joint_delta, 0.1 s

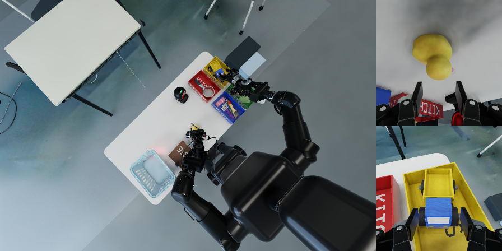R joints 50 -38 12 52 104 -7 19, 548 -465 115, 73 -23 -64, -30 -96 1, 61. L joints -89 1 32 -82 51 -5 26, 397 -11 88, 42 -33 -85, 65 76 3, 47. Camera 385 66 1047, 7 -7 -100, -71 -71 0

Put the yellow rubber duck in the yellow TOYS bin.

R500500500500500500500501 L499503500497501500500501
